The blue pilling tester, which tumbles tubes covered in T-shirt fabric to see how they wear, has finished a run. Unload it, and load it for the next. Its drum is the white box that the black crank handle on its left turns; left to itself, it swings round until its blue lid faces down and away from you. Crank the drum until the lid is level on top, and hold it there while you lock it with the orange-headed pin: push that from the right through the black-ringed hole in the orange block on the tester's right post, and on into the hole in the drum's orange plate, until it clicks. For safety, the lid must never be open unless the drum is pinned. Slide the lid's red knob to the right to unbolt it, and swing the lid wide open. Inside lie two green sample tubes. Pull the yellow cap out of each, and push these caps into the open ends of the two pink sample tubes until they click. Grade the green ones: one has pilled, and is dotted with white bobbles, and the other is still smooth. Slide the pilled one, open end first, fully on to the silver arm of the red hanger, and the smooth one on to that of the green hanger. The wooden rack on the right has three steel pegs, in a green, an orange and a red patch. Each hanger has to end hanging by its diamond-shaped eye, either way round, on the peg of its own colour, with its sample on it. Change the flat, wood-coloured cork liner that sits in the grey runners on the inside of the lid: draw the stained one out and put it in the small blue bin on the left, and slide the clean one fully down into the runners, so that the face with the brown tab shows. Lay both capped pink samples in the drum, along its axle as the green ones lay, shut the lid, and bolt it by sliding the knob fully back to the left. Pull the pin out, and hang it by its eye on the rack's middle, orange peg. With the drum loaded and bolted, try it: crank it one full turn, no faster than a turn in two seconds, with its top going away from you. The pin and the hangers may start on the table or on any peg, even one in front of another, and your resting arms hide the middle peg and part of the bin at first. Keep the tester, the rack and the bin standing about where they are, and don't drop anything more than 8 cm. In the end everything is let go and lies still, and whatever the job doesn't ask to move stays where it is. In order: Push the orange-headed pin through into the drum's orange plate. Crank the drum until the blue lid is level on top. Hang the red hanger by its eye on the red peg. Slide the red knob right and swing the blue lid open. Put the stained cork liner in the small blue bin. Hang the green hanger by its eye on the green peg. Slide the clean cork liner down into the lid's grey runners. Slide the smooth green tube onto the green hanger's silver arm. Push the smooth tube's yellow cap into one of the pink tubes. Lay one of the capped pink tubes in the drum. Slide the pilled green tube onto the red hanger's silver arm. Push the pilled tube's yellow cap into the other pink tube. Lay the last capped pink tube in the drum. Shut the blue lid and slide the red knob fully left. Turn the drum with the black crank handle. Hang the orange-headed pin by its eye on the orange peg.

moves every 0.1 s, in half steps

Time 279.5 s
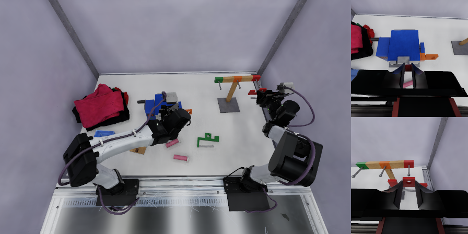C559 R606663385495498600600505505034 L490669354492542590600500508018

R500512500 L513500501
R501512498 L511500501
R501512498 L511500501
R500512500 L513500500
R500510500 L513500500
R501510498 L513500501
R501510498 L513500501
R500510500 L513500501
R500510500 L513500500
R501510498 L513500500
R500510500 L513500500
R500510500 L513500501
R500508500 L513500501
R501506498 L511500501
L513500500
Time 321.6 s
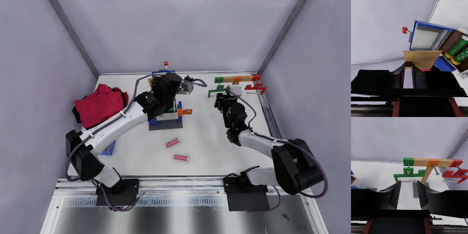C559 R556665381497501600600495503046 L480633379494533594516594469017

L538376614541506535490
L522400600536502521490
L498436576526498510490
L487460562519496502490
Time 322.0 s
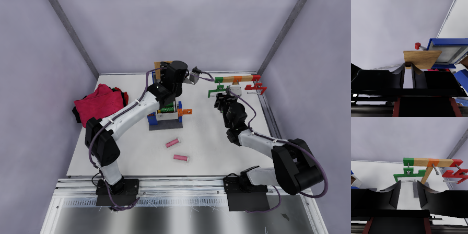C559 R556665381497501600600495503046 L485628394492523597499597477017

L484462539517496497490
L487452523517498492490
L491442509517500488490
L494438504517500486490
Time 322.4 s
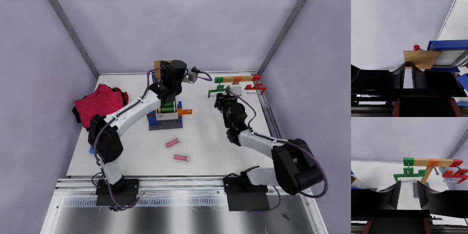C559 R556665381497501600600495503046 L484631397491522597496597477017

L492440503517498488490
L490440502517498488490
L490446502514498489490
L491460500510498492490
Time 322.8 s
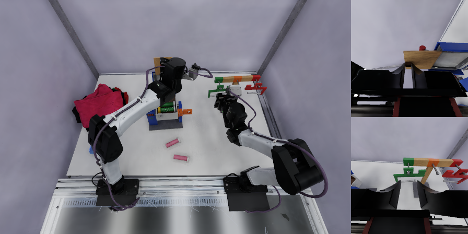C559 R556665381497501600600495503046 L484626398491518598500598482017

L492474498507498494490
L494486495
L495490496
L495494496
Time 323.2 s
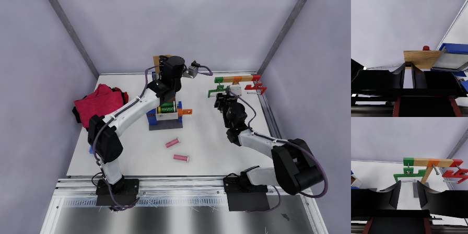C559 R556665381497501600600495503046 L484624398491516598502599484017

L495494496
L495496496
L497498497
hold
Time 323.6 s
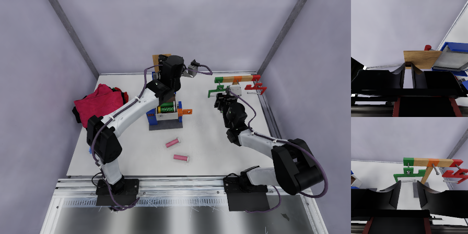C559 R556665381497501600600495503046 L483622398491515599502599485017

L500506500
L502510501
L502510501
L502510501
L502508501
L502508501
L502508501
L502508501
L502508501
L500512504
L500518509497500503490
L500518509
L499522511496498505490
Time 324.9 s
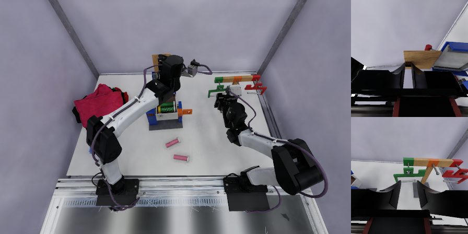C559 R556665381497501600600495503046 L483622398491515598503599485018

L500526515494498504490
L502526514494498504490
L502526514494498504490
L505524513496498505490
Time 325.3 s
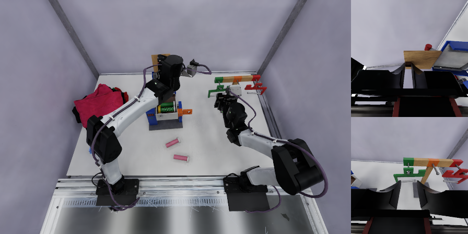C559 R556665381497501600600495503046 L482623398491515598502599485018

L506522511
L506520511
L507518510
L507516510
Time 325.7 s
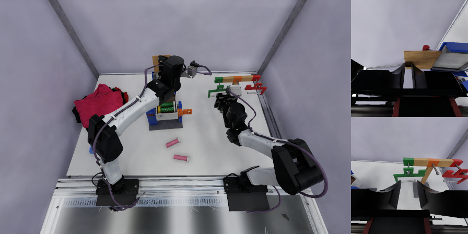C559 R556665381497501600600495503046 L483625399490517598501599483018

L504508506
L499496502
L498490499
L498488499
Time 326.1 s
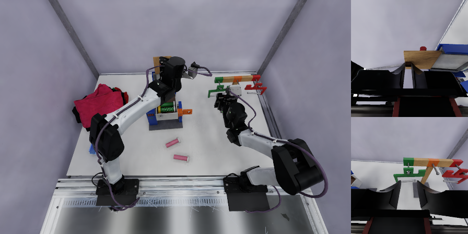C559 R556665381497501600600495503046 L484627400490518598500598482018

L498490499
L498492499
hold
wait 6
L499500502500500500508
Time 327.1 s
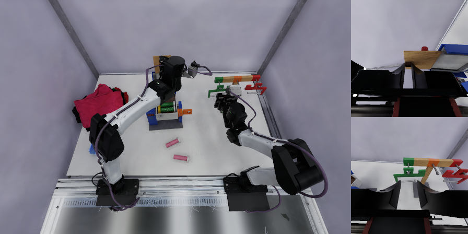C559 R556665381497501600600495503046 L484626400490517598500599483018

L498502504
L498508504497500501500
L501514503
L504520500495502502500
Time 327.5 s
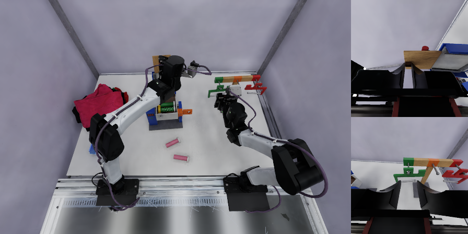C559 R556665381497501600600495503046 L483626400490517598500599483018

L507526499494502504500
L507526499494502504500
L507524499495502502500
L507524499
L507524499
L507524499
L507524499495502502500
L507524499
L506524501
L504522500
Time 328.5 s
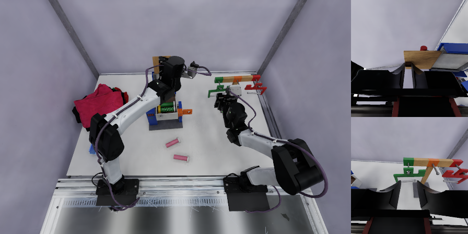C559 R556665381497501600600495503046 L483627400489518598499598482018

L504516500
L504510500
L504504500
L503504499
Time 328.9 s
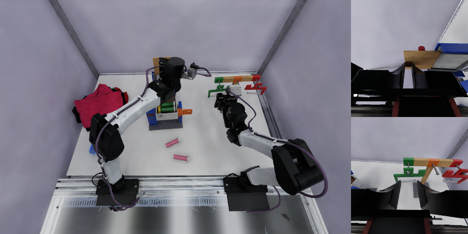C559 R556665381497501600600495503046 L483628400490519598500598481018

hold
hold
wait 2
L502512501495502497500
L504524502490502493500
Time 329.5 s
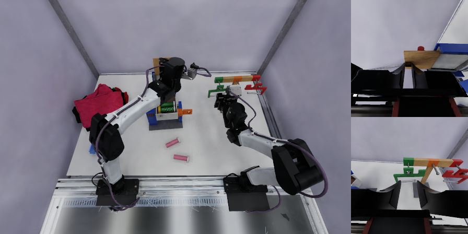C559 R556665381497501600600495503046 L483629400490520597500598480018

L503536499490502493514
L503540495489502495500
L503538493496502494500
L502536490499502493491
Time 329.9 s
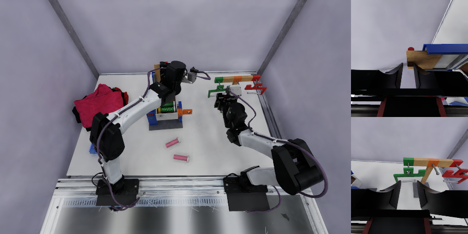C559 R556665381497501600600495503046 L483637399490526596500596474030

L503532488503502493490
L502520490507500490493
L502498492510500489500
L502494492510500489500
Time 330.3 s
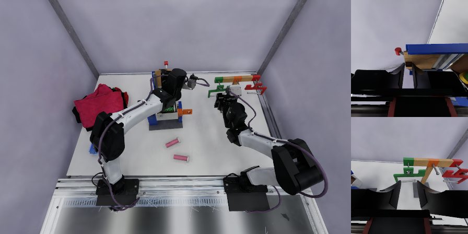C559 R556665381497501600600495503046 L483645398490528595500596472022

L502494492509502491500
L500498491506502492500
L499494493505502494500
L499488493505502494500
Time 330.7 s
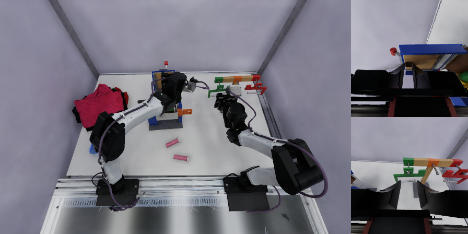C559 R556665381497501600600495503046 L484649397490528595500596472022

L501486494506502492500
L500492491505502494500
L500496491503502495500
L500498491
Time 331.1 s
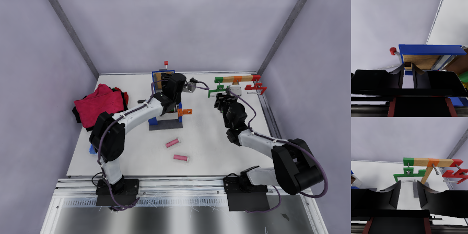C559 R556665381497501600600495503046 L484649397490527596502596473022

L497498492
L497498492
L496498494
L496498494
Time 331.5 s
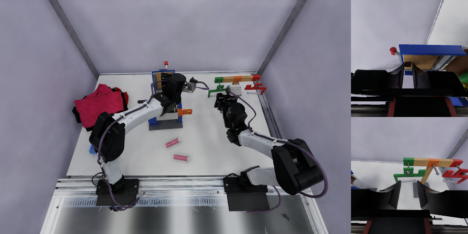C559 R556665381497501600600495503046 L484649397490526596502597474022

L494498493
L497498492
L496498494
L497498497
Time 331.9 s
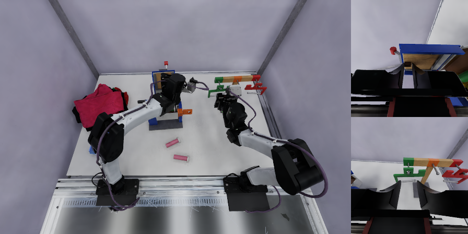C559 R556665381497501600600495503046 L484649396492526596503596474022

L496498498
L497498497
L497498497
L496498498
hold
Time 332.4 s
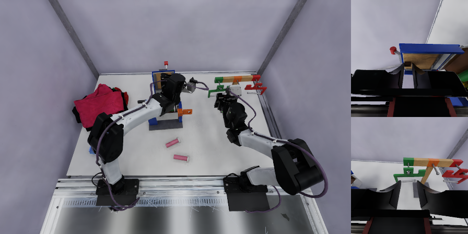C559 R556665381497501600600495503046 L484649396492527596503596473022

hold
hold
L500500500499500502512
L500500500499500502512
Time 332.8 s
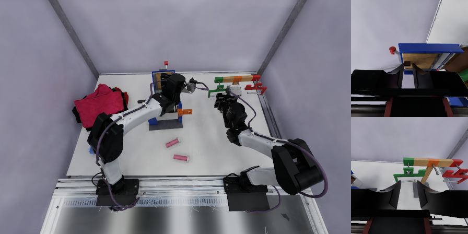C559 R556665381497501600600495503046 L483650396492528596502596472029

L500498500502500501508
L501490503
L503488503505500498500
L501488503
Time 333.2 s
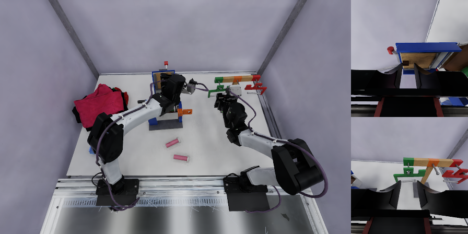C559 R556665381497501600600495503046 L483650396492529595501596471034

L503488503
L501488503
L503486475503498497500
L503484446501498498500
L499490416496496476500
L494498398493492453500
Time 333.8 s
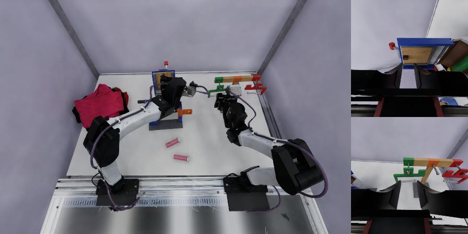C559 R556665381497501600600495503046 L484649388493529595505596471034

R482508483481488480484 L485516394484492420500
R463518465462476463484 L479534393475494396500
R445498452455464449488 L476546394468492384500
R433466449459454446500 L480552391462494381500
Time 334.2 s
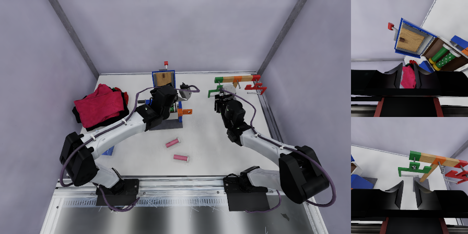C559 R551665377489516598597482514031 L479649372504535593547582467034

R413448449463442441500 L483552393456492381500
R397452446461430436500 L481558394450490384500
R375466451460418433500 L479558393445488386500
R365476458463412432500 L484556391442488387500
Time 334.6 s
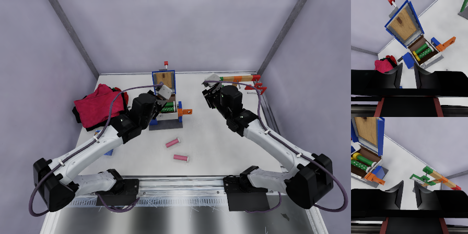C559 R534652373465533588580462546031 L472653357522543588584538461034

R359516472462410434500 L487556386436488391500
R357546480463408437500 L489552385433490392500
R359568490466412445500 L494550380428492394500
R360574497471416453500 L496550375425496395500
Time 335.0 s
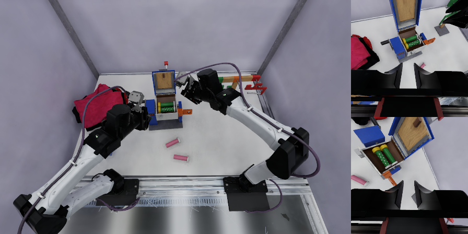C559 R511657374447558561541455579031 L465657341538546580593482467034

R372576500475424464500 L476544394435488406500
R383574501478432472500 L457540416446480416500
R396564507485444480500 L472528445460486444500
R401554514489452486500 L502520463470498464500
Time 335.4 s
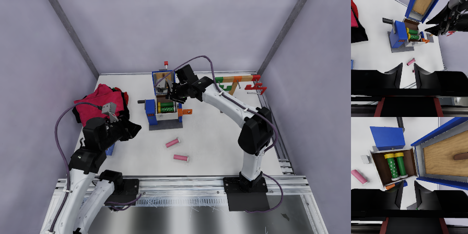C559 R493671378442572537509460591031 L455660332542543580582445487034

R426554508493464492500 L527514475478512481500
R450558499493474497500 L526514481484514488500
R477540487495484497500 L519514487485510493500
R487516490497490501500 L516514490487510494500
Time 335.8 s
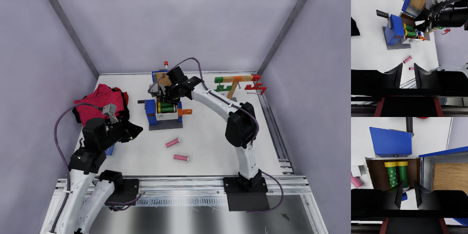C559 R486679380441575529498463593031 L457661330547544576579440487034

R489504490498492504500 L512514492488506497500
R489502490498494504500 L509508495495504497500
R492502490497494503500 L503502497
R492502490497494503500
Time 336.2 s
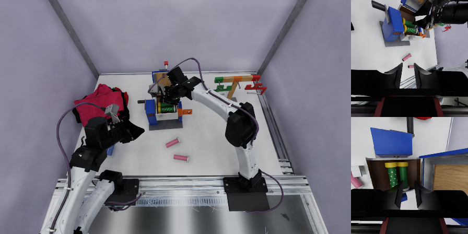C559 R485679380440575528497463593031 L458662329550547573577438488034

R493502490
R494502493
R498502495
hold
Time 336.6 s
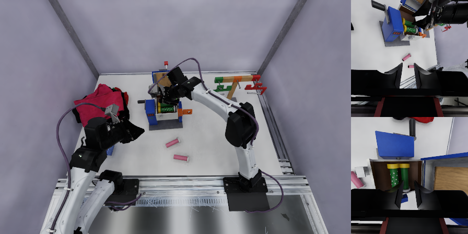C559 R484679379439575526495464593031 L458662329550547573577438487034

hold
hold
hold
L498498504
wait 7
R500504496506502492500
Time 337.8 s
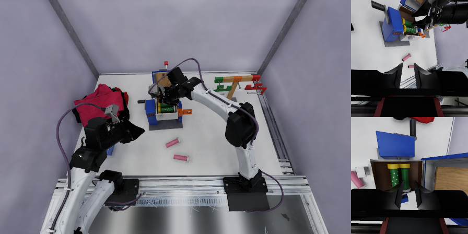C559 R484679379439575526495464593031 L458662329550546573577438487034

R497506492511502485500
R497506492512502484500
R498502495510502487500
R505500503506504492500
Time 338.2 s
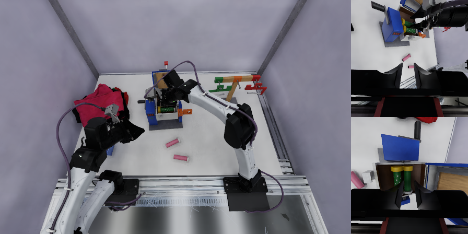C559 R482680376442576528492461592031 L458662329550546573577438487034

R512500508505506494500
R512500508503504495500
R512500508
R511498505
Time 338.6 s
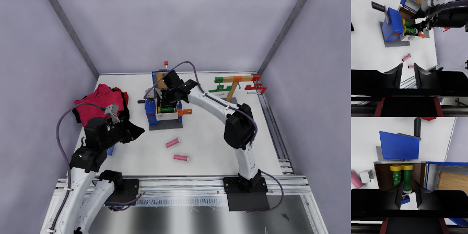C559 R483681377444577529492460591031 L458662329550546574577438487034

R505498503
R501496503
R499494502
R499494502
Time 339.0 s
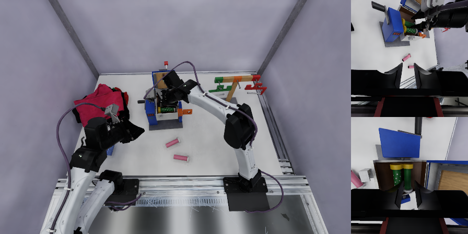C559 R484681377445578530492460591031 L458662329550546573577438487034

R497494503
R497494503
R497494503
R497494503
R497494503
R497494503
R497494501
hold
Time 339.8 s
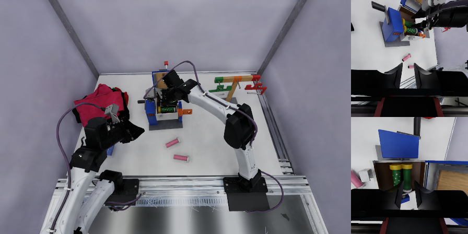C559 R484680377445578530492459591031 L458662329550546573577438487034

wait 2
R500512500
R500522500496500498500
R498524499
R498530499495500496500
R498532499495500496500
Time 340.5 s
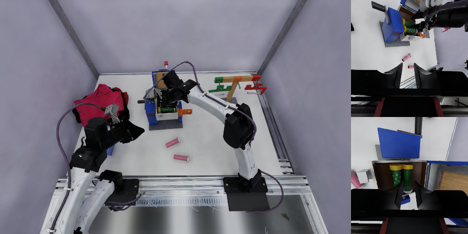C559 R484682377445579529492460592031 L458662329550546573577438487034

R500532500495500496500
R500524500
R500520500
R500522500496500498500
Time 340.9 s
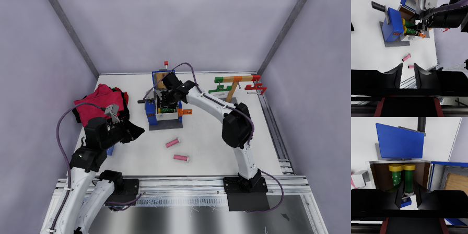C559 R484684377446580528492462592031 L458662329550546573577438487034

R500526500
R500526500
R501524498
R502522496
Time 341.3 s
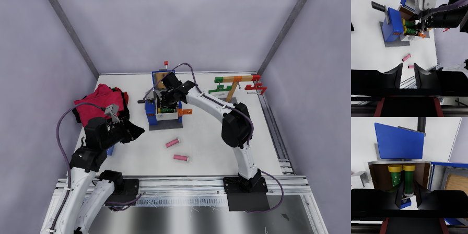C559 R483685377446579528491461592031 L458662329550546573577438487034

R502522496
R502522496
R502520496
R503518495
R505516494
